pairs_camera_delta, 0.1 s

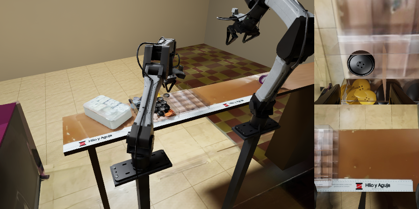R 378 -304 931, -21 49 85, 92 -20 34, 98. L 53 -94 1079, 1 80 60, 37 56 -74, 49. Camera 578, 0 -84 -55

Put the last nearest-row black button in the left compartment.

R: position x=+0 y=+0 z=+0 rotation rx=+0.1 ry=+0.0 rz=+0.0 | L: position x=-7 y=-5 z=-45 rotation rx=+2.1 ry=+9.7 rz=+7.0 grip=+1
